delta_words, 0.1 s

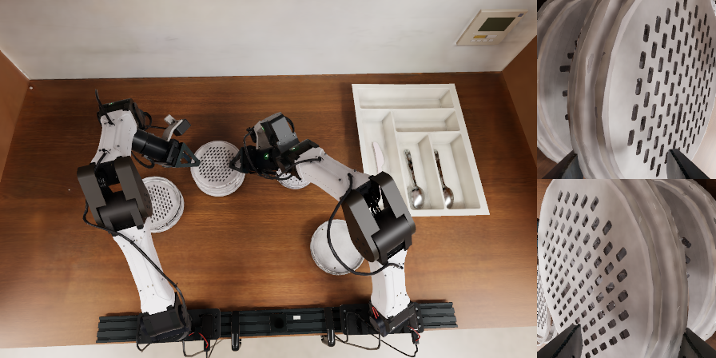R -64 848 363, -73 67 10, 68 72 16, 47. L -195 851 373, 75 66 -10, 60 -73 -32, 42. Camera 931, 2 93 36, 100 -2 0

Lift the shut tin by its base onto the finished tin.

R left 14 down 6 near 8 tipnear 1 ccw 4 tipleft 3 close 1 L right 17 down 24 near 3 tipnear 4 ccw 1 tipright 4 close 1
